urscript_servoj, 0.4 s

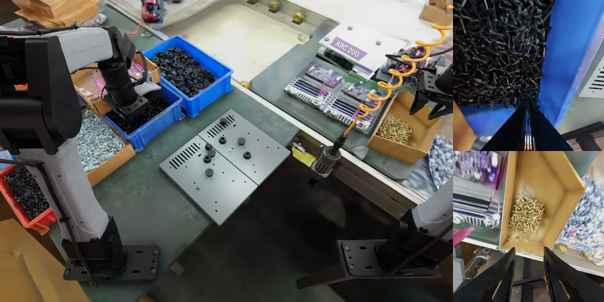R joints -25 113 99 -77 0 -2, 335 -464 128, -1 1 -100, -38 -92 -1, 44. L joints 0 114 87 -66 -1 39, 361 311 71, -4 2 -100, -63 -78 1, 4. Camera -91 62 614, 54 -1 -84, -2 -100 0
servoj([-0.4305, 1.9676, 1.7241, -1.3473, -0.0083, -0.0398]) # right
rq_move(141) # right
servoj([0.0007, 1.9834, 1.5190, -1.1499, -0.0165, 0.6793]) # left
rq_move(245) # left

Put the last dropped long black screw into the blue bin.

rq_move(138) # right
servoj([0.0103, 1.9657, 1.4728, -1.0857, -0.0015, 0.7036]) # left
rq_move(255) # left
